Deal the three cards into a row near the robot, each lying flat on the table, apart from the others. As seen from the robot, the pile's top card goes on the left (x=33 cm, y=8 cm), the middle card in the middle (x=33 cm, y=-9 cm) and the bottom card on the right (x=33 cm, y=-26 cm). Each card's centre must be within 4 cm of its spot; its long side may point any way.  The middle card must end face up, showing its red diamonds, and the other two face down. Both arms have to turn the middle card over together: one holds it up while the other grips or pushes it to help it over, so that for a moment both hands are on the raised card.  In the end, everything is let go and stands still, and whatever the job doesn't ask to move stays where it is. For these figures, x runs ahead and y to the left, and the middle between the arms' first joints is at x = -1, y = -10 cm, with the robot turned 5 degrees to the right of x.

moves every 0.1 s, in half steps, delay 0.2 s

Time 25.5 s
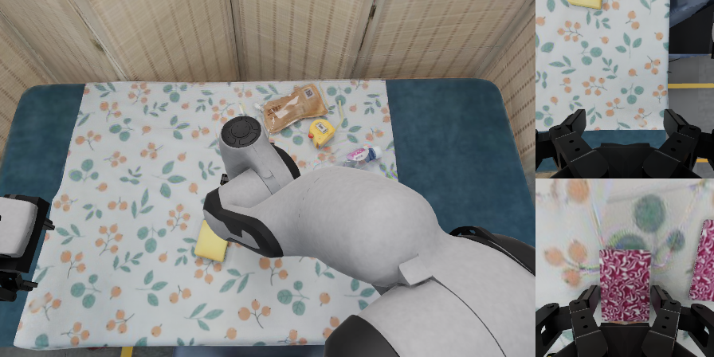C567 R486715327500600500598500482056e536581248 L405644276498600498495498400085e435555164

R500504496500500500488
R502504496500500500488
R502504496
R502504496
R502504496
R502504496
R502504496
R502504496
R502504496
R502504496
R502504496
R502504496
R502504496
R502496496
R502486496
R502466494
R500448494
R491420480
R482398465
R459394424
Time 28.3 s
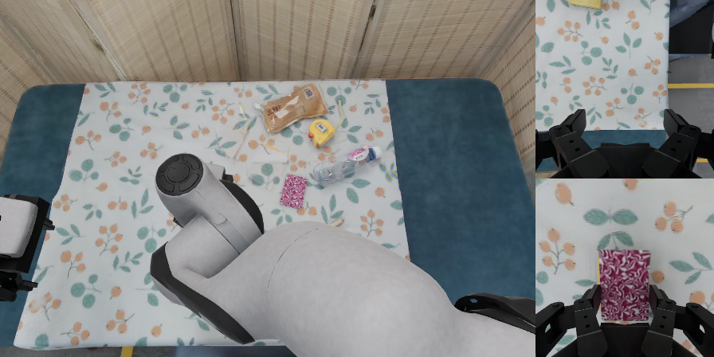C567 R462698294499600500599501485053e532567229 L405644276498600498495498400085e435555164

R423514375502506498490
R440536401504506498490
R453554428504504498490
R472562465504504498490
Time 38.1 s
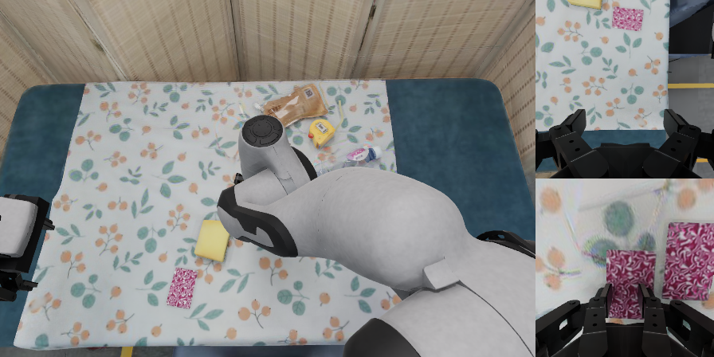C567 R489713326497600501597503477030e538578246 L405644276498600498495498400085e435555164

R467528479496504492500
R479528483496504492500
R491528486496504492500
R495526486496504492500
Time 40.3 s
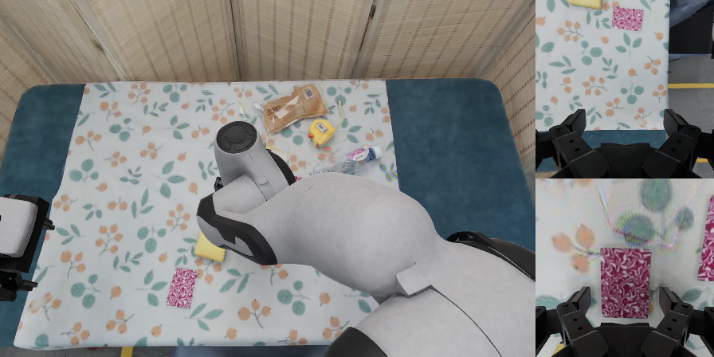C567 R482715322498600499597502477076e535579246 L405644276498600498495498400085e435555164

R508500498502504496500
R508500498502504496500
R508500498502504496500
R508500498502504496500
R508500498502502496500
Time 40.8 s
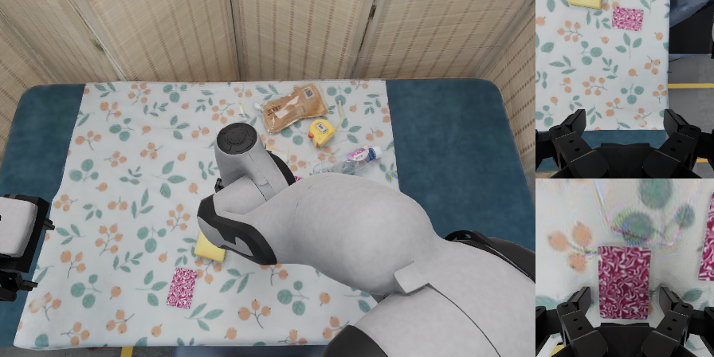C567 R482715322498600499597501477076e535580247 L405644276498600498495498400085e435555164

R506500496
R506500496
R504498496
R502498496
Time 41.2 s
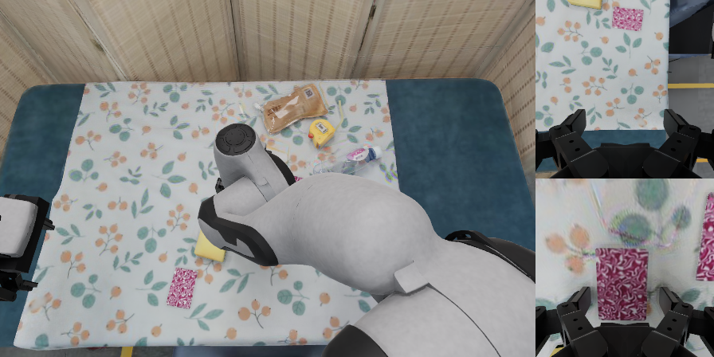C567 R483715322500600499597500476076e535580247 L405644276498600498495498400085e435555164

R502496498
R500496498
R500496498
R500496498
R500496498
R500496498
R500496500
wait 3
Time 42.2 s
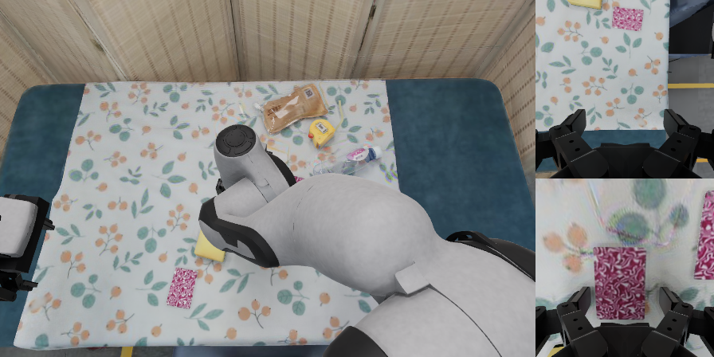C567 R483715322500600500597500476076e535579246 L405644276498600498495498400085e435555164

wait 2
R494504502
R488508503
R488508503500500498495
R488508503500500498495
R490508504
R492508506
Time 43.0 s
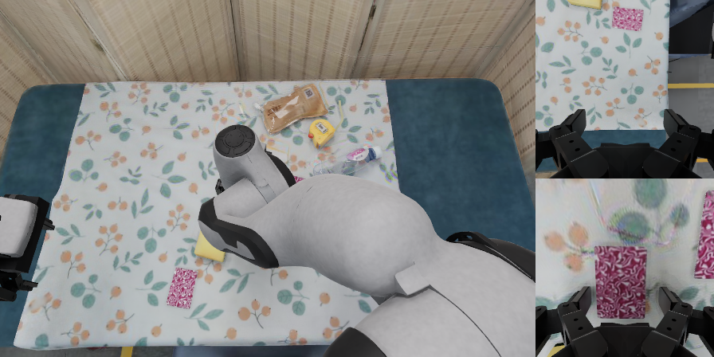C567 R483715321500600500597500476073e535579246 L405644276498600498495498400085e435555164

R494508506
R496508508
R496508508
R496506508
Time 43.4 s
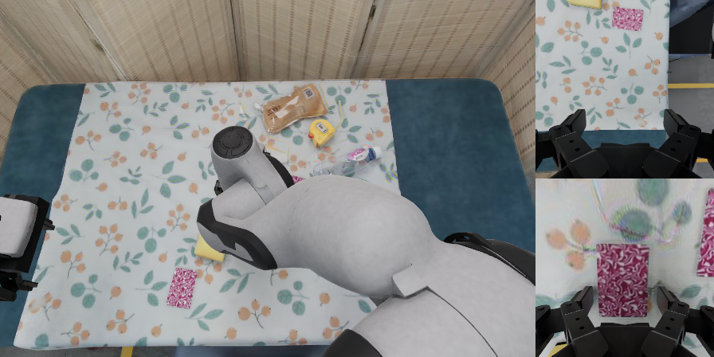C567 R482715321500600500597500476071e534579246 L405644276498600498495498400085e435555164

R496504506
R498502502
R500502502500500500494
R500502500498500500494
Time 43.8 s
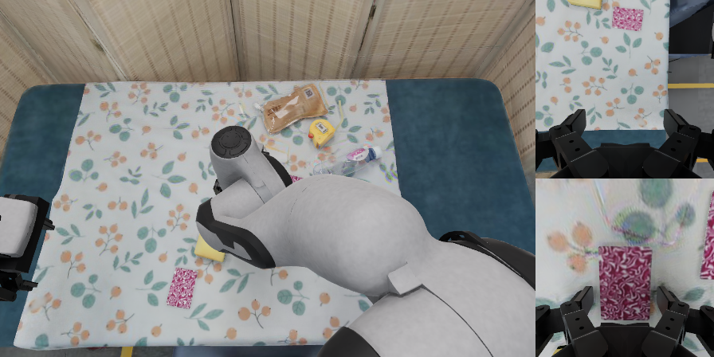C567 R482716322500600500597500476071e534580246 L405644276498600498495498400085e435555164

R502502500498500500490
R504506498498500500495
R506504496498500500477
R508506496498502500481
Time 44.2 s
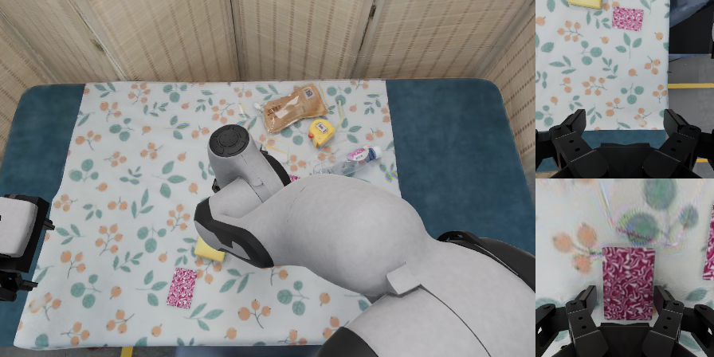C567 R481715322500600500597500476061e534580246 L405644276498600498495498400085e435555164

R510508494498502500483
R508510492498500500488
R508510492498500500488
R508510492498500500488
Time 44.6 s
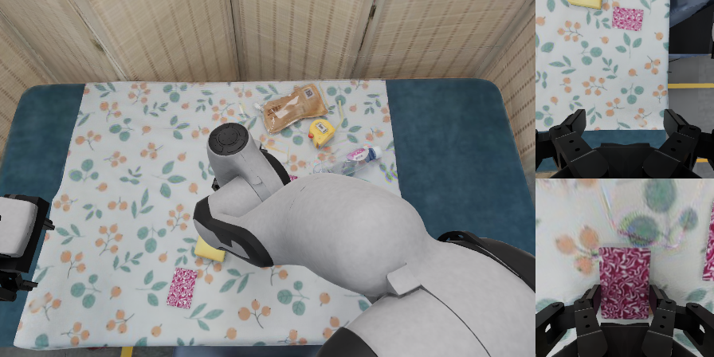C567 R481715323500600501597500476053e534580246 L405644276498600498495498400085e435554164

R508510492
R508510492
R508510492
R508510492
R508510492
R508510492
R508510492
R508510492
R508510492
R508510492
R508510492
R508500492 L506504502500500494500
R508490492 L514508505500500490500
R508470490 L530516509499500478500
R509452488 L541522514499500470500
R511432482494504504490 L553530518500502460500
R507414478492508510490 L559534521500502454500
R503410472483516523490 L563536523500502450500
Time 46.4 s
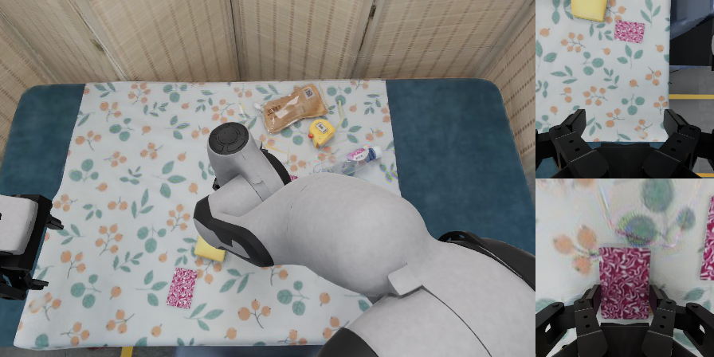C567 R482714323501600500597499475053e534580246 L409646277508600498497498400085e433554165

R501414466476522535490 L565536525500502448500
R506422462472526543490 L565536527500502448500
R508430462470526545490 L565536527500502448500
R508432458470526547490 L563536527500502448500
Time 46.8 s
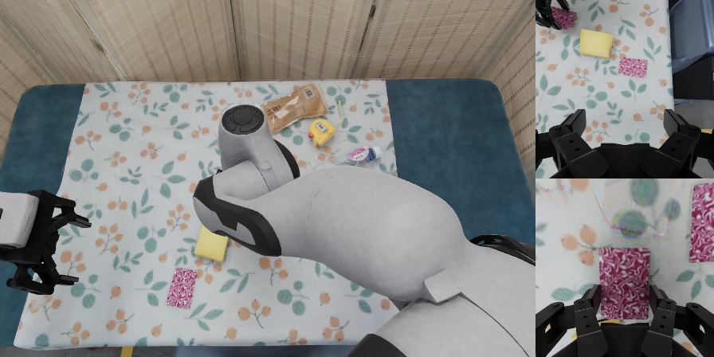C567 R482706321490599492593506464053e539576245 L419652279533595498497499400085e429553171

R504432456470526547490 L563536527500502450500
R502430454472526547490 L561536527500502450500
R500428452472526547490 L561536529500502450500
R502426450472526547490 L559538529502502450500
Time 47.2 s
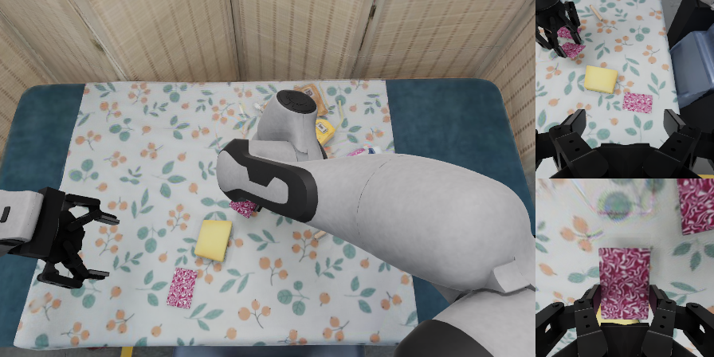C567 R483700318466592479582518446053e549574245 L429657282557582498498499400085e426551181

R502426448474528547490 L557540531502502450500
R504424448474528547490 L561544531502502450500
R506424446476528547490 L565548533502500452500
R508424444476528545490 L571552535502500452500
